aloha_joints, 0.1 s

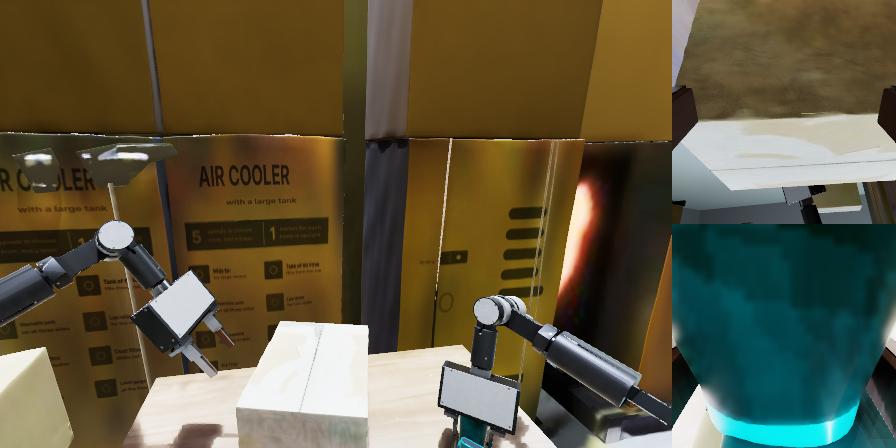R joints -17 76 30 -54 75 107 65, 637 -265 25, -23 13 -96, -49 -87 0, 54. L joints -1 68 -23 -60 75 -89 54, 658 233 231, 1 -57 -82, 100 -7 6, 74. Torso joints 492. Base. Camera 111 0 623, 97 1 -23, 1 -100 0
[-0.021, 1.190, -0.407, -1.051, 1.303, -1.546, 0.940, 1.00, -0.303, 1.322, 0.529, -0.938, 1.307, 1.863, 1.130, 0.72, 0.492, 0.000, 0.000, 0.000]

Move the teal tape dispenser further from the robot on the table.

[-0.021, 1.190, -0.407, -1.051, 1.303, -1.546, 0.940, 1.00, -0.303, 1.322, 0.529, -0.937, 1.307, 1.864, 1.130, 0.16, 0.492, 0.000, 0.000, 0.000]
